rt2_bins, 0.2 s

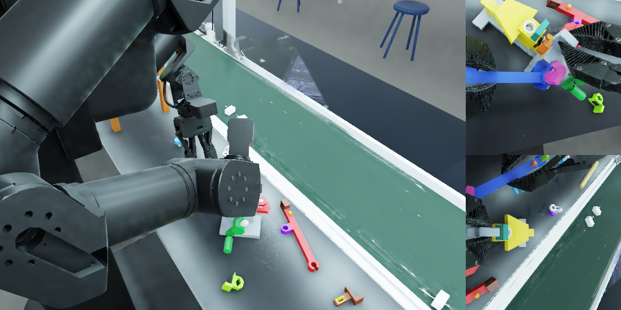R 162 -148 126, 45 53 -72, 76 -65 0, 12. L 123 -41 95, -4 -42 -91, -100 8 0, 16. Camera -169 -601 717, 42 62 -66, 83 -56 0

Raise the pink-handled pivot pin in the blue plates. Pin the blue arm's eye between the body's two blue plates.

0 128 128 128 128 129 128 255 128 128 128 128 128 128 255
